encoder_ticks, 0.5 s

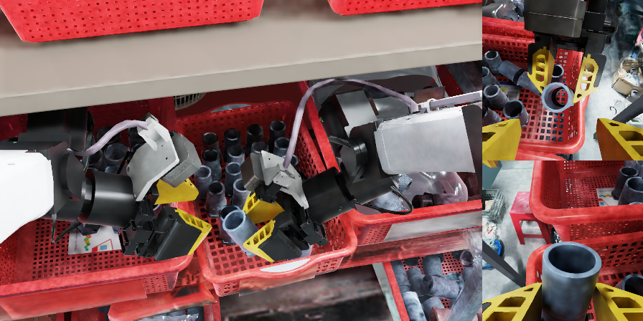R joints 8 111 64 -27 -57 -70, 348 -38 119, 3 85 -53, 100 -5 -3, 34. L joints -10 101 64 -29 56 56, 344 32 185, 9 -86 -51, -99 -15 7, 54. Camera -76 50 738, 66 -12 -74, -17 -98 0
2141,3316,2778,1737,1403,1253,34,1935,3192,2782,1718,2688,2684,54

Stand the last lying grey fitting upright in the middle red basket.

2140,3327,2801,1724,1368,1188,19,1914,3217,2795,1736,2671,2753,53
